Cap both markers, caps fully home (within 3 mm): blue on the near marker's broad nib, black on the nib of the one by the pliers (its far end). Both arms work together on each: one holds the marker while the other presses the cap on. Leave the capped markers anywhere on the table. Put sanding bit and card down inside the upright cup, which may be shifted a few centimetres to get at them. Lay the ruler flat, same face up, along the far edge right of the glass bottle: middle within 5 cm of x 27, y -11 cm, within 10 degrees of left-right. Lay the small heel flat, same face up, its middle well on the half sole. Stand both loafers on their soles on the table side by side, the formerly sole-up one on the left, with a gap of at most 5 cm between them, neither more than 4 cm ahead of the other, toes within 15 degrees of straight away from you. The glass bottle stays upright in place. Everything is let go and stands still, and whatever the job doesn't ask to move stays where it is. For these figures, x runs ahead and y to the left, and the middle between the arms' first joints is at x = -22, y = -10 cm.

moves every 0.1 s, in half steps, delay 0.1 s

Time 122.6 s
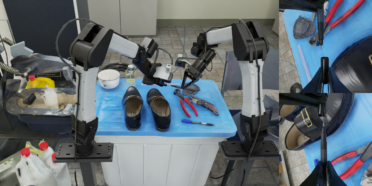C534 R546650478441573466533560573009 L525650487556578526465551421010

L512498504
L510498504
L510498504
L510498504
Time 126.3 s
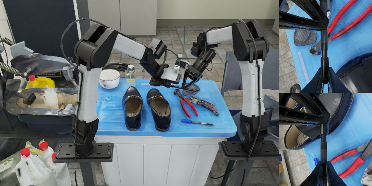C534 R547650477442574466535560572009 L533650485556579527466551421010

R496498500 L535496484
R496498500 L529496486
R496498500 L527496487
R494498500 L513496490
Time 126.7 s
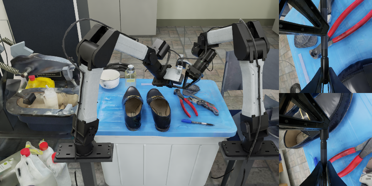C534 R548650478442574466534560572009 L535650484555579528467551421010

R494498500 L502496495
R494498500 L497498497
R496498500 L493498499
R495498498 L492498497
R497498497 L495498493
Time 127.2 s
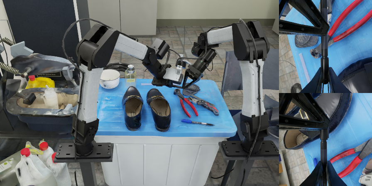C534 R547650478441574467534560572009 L534650485555579528467552421010

R499498496 L496498491
R499500496 L498500490
R499500496 L498500490
R499500496 L498500490
R500500496 L498500490
R500500496 L498500490
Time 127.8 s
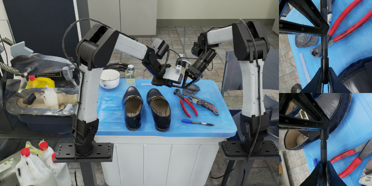C534 R547650478441574467534560572009 L534650485556578528466552421010

L496500491
L497498493
L498500494
L500500494
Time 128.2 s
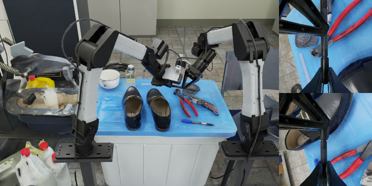C534 R547649478440573466534561572009 L534650485556578528467552421010

L500500496
L499500496
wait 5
L496500500
L492502501
L492502501500500500522
L496502500500500500522
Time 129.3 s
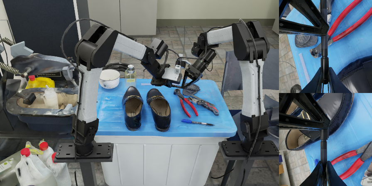C534 R547649478440573466533561572009 L534650484557578527467551421012

L496502500501500502518
R505502496496504495492 L495496515508496503500
R505502496493504494492 L496496517508494503500
R504502494493504494492 L494496517508494503500
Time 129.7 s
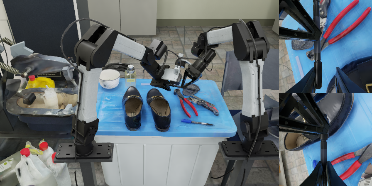C534 R546649479439573467531559575009 L534650482558578523466549420032

R505502496493504494492 L467474504501490508500
R505502496496504495492 L442450489494488511500
R530518527513524484492 L426422519481456507505
R555534558532544472492 L419406561471422503505
R588538570545562461492 L416410585468402496508
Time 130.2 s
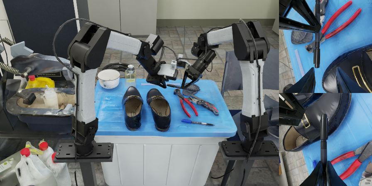C534 R548651479441575470537558572009 L527642481554581523472543414035

R609530584555574454492 L403428582467394494506
R618524584557580454492 L377464547464394495508
R619524582555582454492 L360476526463394493505
R627528581554580457492 L348474509465396494508
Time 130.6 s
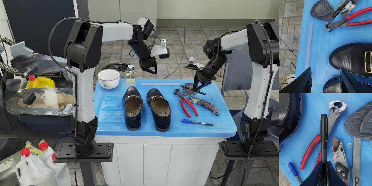C534 R564657484455589504570533563009 L512632492544584533518528406045

R633528580555578459492 L342480499464396495506
R617536567545566467492 L345486478462402496507
R597540554535552475492 L347486458461408499505
R561536540525532486492 L364478447470422499506
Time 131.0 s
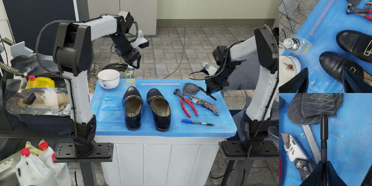C534 R581666488479593531592508538009 L489626490531588535562509422054

R535534529518518491492 L380468442478432500500
R517528521510510494492 L409472461487450501500
R512528513506506493492 L431480478494462502500
R509518512504504494518 L457494496497476503500
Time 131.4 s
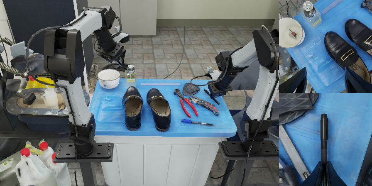C534 R587671489485592537595503529009 L472620482524591535583499444058

R509510512507502495518 L474500506500484504500
R509506512505502496514 L482500509500490506500
R508506510505502496500 L486500512502492506500
R508506510505502496500 L484500513503492507500
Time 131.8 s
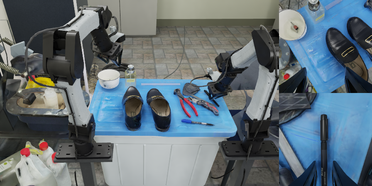C534 R587672490486592537596503529025 L470619480523591534586497449058

R508506510505502496500 L485500517505492507500
R507506508505502496500 L487498516505494507500
R506502504 L491498514504496505500
R505470481492500497500 L494498513
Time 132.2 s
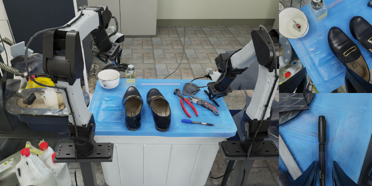C534 R587673491487591539596501528025 L468619480520592534587499451058

R506440455481498497500 L498498512
R494390431486486501509 L501498508
R481352421499474507509 L502498506
R475342405504466509513 L501498504
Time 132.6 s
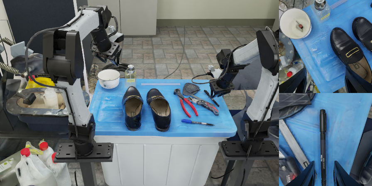C534 R588664486488593535596501529032 L468619481518592536588501452058

R471350391502462510508
R471356389500460511513
R469358390502460510509
R468366405506462509511
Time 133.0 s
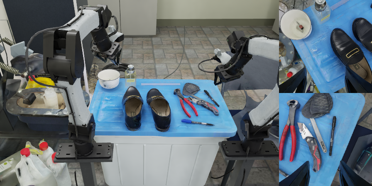C534 R586638475479588542591502542048 L468619482518592536588501452058

R469374418509466507507
R475404439509472507506
R480426454509478505500
R485458467503484503500
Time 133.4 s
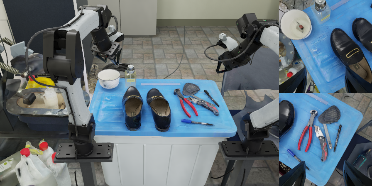C534 R583619467471584546584500554058 L468619482518591536588501452058

R488474475501488504500
R488482481501490504500
R489484483501490504500
R490482485501492504500
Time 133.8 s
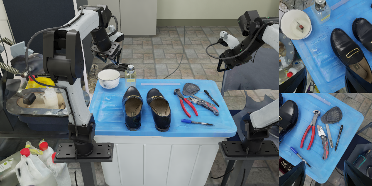C534 R583617465469584545583500556059 L468619482518591536588501452058

R488482487503492503500
R491482488503494503500
R493488492503496503500
R496494495
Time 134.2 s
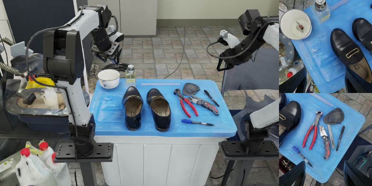C534 R581615464467583545582501558059 L468619482519591536588501452058

hold
hold
hold
hold
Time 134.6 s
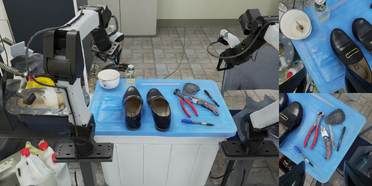C534 R581615463466583545581501559059 L468619482519591536588501452058

hold
hold
hold
hold
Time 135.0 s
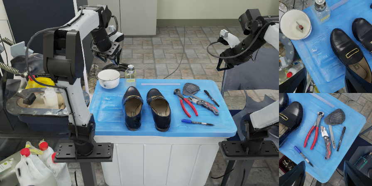C534 R581615463466583545581501559059 L468619482519591536588501452058

hold
hold
hold
hold
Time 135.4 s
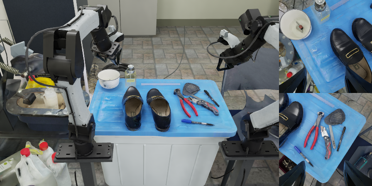C534 R581615463466583545581501559059 L468619482519591536588501452058

hold
hold
hold
hold
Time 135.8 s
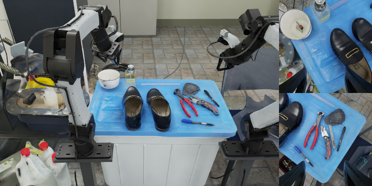C534 R581615463466583545581501559059 L468619482519592536588501452058

done
